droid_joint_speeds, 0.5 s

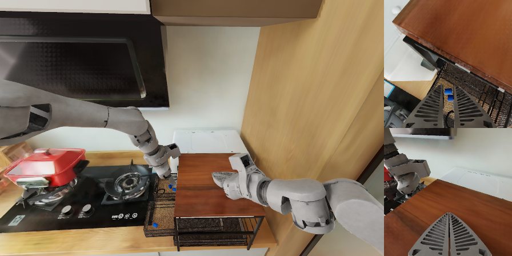R joints -59 -48 -6 -150 72 -58 -32, 493 -67 279, 72 42 -55, 51 -86 2, 0. L joints -47 39 121 -90 -80 44 -13, 582 115 140, 18 -25 -95, -86 -51 -2, 22. Base. Camera 57 27 748, 87 -1 -50, 0 -100 1

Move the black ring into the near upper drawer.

[0.00, 0.00, 0.00, 0.00, 0.00, 0.00, 0.00, 1.00, -0.17, 0.01, 0.12, -0.07, 0.28, 0.03, -0.33, 0.81, 0.000, 0.000, 0.000]
